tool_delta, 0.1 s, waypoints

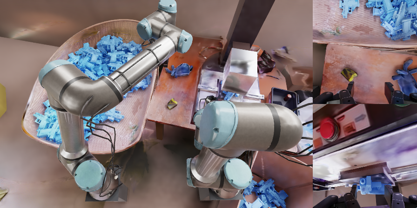R 342 836 555, 55 52 65, -76 -3 65, 52. L 35 701 729, 1 100 0, 14 0 99, 57. Camera 1461, -2 84 54, 100 3 0

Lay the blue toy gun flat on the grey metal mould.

R487514441508513501499 L501500500500500500501
